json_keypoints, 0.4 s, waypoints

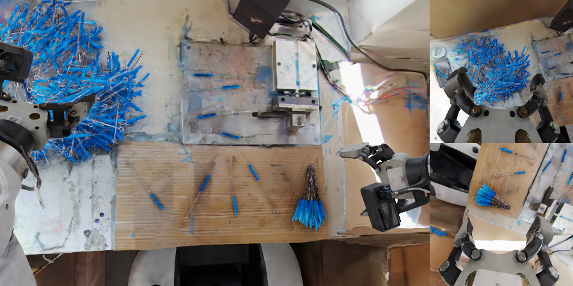R 298 -162 122, -8 52 -85, 94 32 10, 120. L 452 359 199, 78 -18 -60, -23 -97 -1, 120. Camera 298 200 722, 12 -17 -98, -2 -99 17
{"right": {"points": [307.9, -224.3, 223.4, 231.8, -184.1, 114.3, 363.8, -139.1, 128.9]}, "left": {"points": [358.2, 380.8, 271.3, 435.7, 291.1, 198.8, 467.9, 427.6, 200.0]}}

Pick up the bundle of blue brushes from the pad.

{"right": {"points": [306.4, -199.4, 215.7, 221.7, -195.8, 105.6, 332.9, -110.5, 112.2]}}
